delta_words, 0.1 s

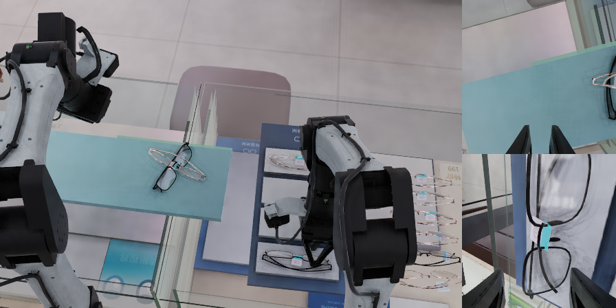R 155 921 369, -8 84 -54, 5 54 84, 48. L -257 789 601, 11 93 35, 93 3 -37, 16. Camera 976, 0 84 54, 100 0 0

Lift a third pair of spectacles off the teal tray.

R right 4 up 31 away 18 tipaway 4 close 1 L right 23 down 9 near 2 tipnear 1 cw 16 tipleft 1 open 1
